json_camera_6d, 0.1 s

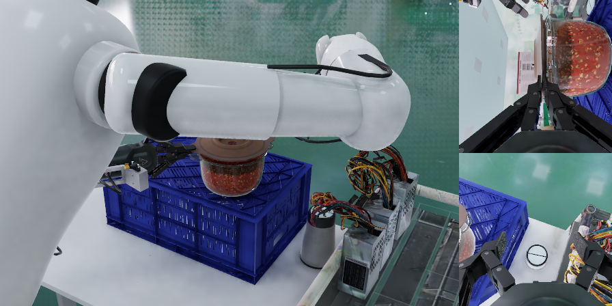R 236 -35 1344, 11 30 95, 99 9 -14, 93. L -93 -9 1368, 94 -16 29, 0 87 49, 2. Camera 978, 0 -87 -49
{"right": {"position": [0.236, -0.035, 1.344], "rotation": [0.124, -0.950, 0.287, 0.986, 0.086, -0.141], "gripper": 0.093}, "left": {"position": [-0.093, -0.009, 1.368], "rotation": [0.335, 0.458, -0.823, -0.004, 0.874, 0.485], "gripper": 0.002}}

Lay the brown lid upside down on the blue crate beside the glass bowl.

{"right": {"position": [0.236, -0.035, 1.344], "rotation": [0.124, -0.950, 0.287, 0.986, 0.086, -0.142], "gripper": 0.093}, "left": {"position": [-0.093, -0.028, 1.356], "rotation": [0.334, 0.463, -0.821, 0.004, 0.870, 0.492], "gripper": 0.000}}
